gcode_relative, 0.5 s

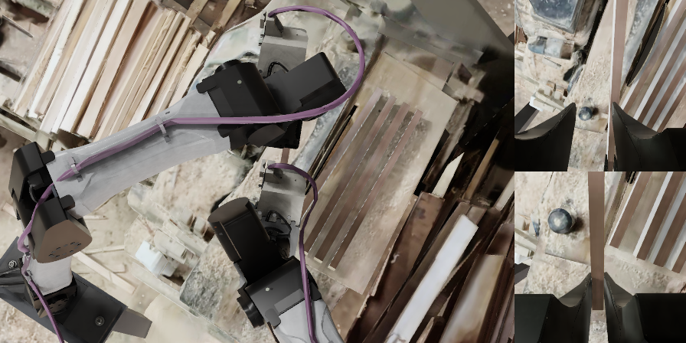R 241 47 440, 57 22 -79, 36 -93 0, 10. L 370 124 530, 47 17 -87, 37 -93 2, 35. Camera 73 -29 1392, 25 15 -96, 52 -86 0

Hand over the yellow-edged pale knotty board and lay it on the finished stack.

T1 G91 G1 X-4.7 Y8.5 Z-10.6 A-0.2 B0.0 C0.2 S0.0
T2 G91 G1 X0.0 Y-2.6 Z-8.1 A0.3 B0.3 C0.0 S35.5
